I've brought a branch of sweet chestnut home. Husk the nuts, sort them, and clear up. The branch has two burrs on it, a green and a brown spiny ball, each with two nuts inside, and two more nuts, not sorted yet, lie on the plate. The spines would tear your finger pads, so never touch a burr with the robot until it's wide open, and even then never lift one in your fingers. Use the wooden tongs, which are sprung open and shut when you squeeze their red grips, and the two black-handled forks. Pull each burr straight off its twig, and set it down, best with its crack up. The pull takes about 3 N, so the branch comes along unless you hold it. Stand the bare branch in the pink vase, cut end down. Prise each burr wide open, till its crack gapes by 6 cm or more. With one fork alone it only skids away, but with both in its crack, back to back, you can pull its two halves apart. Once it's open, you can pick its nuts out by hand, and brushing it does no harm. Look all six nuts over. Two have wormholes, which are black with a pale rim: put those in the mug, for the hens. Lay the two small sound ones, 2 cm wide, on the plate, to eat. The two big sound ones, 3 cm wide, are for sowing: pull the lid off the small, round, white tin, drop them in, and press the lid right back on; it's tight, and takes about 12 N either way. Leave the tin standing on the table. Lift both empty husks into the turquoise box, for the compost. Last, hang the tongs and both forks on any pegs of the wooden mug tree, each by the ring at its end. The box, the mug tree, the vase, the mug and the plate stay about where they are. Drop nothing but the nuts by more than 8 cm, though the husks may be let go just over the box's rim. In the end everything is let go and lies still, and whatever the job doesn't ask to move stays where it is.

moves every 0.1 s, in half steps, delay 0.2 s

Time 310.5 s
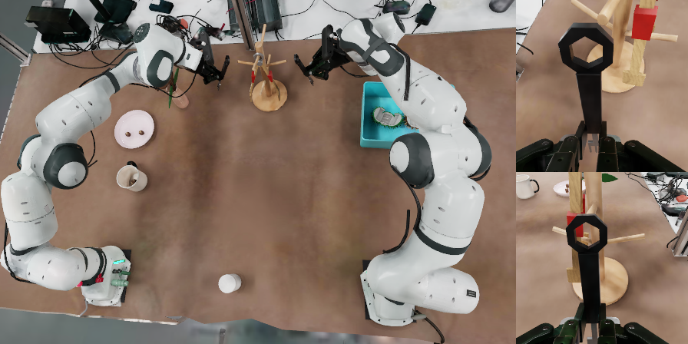C572 R506767425424565504506500600017e576684310 L424767426545589511522500403018e332688319

R498496499
R498496499
R498496499
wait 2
L504498497
hold
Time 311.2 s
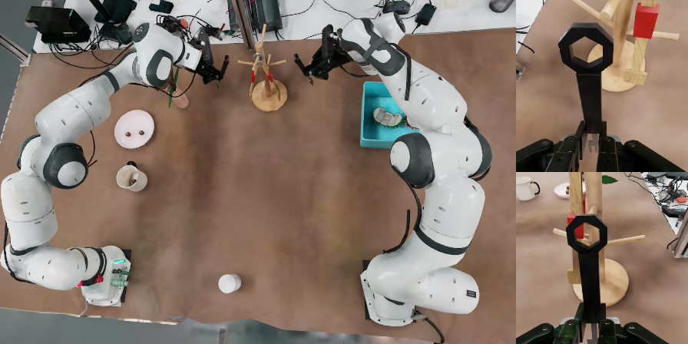C572 R506767425424564504506501600017e576684310 L424767427545589511523500403018e331688319

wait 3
R488502501 L509502500
R478506500 L516504499
R479506502 L516504499
R476508503503502499490 L520506501
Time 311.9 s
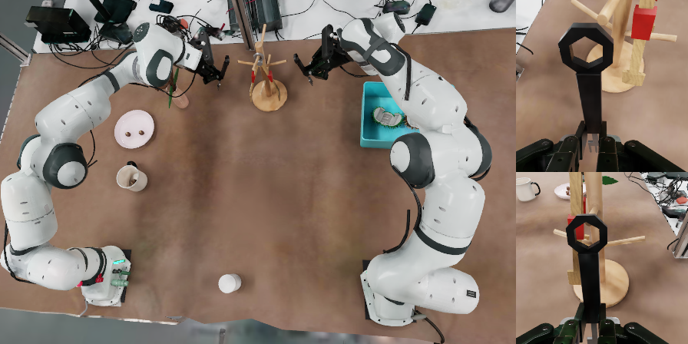C572 R505767425423564504505501600017e576684310 L424767426545589510522500402018e331688319

R477508506 L521506502
R478508509 L523506503
R481510511 L521506502
R486508513504504497490 L523506503498496499490
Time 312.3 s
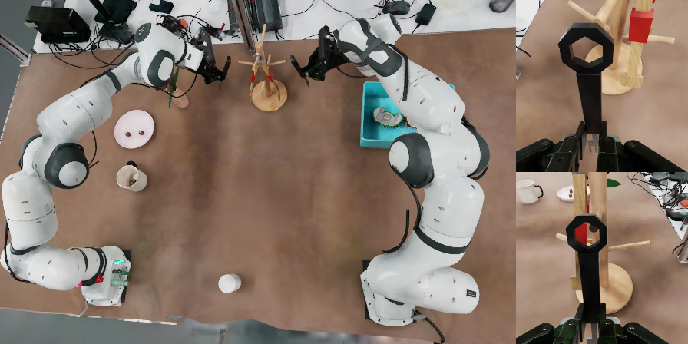C572 R502767424423563502504501600017e575684310 L426768426545589510521500402018e332689320

R491508513504504497490 L523506503
R495506513504506497490 L525506504
R497506514504506497490 L521506504
R497506514504506497490 L516504504
